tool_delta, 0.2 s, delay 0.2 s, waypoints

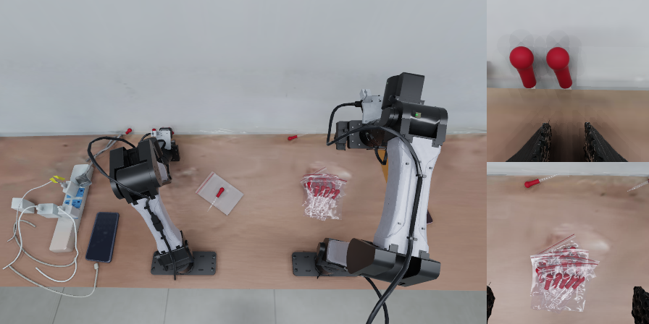R 290 557 376, -1 89 46, 100 2 0, 94. L -295 846 556, 0 47 88, 100 1 0, 26. Camera 859, 0 88 48, 100 1 0

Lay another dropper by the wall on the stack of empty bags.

R500500500 L521496513499510499499
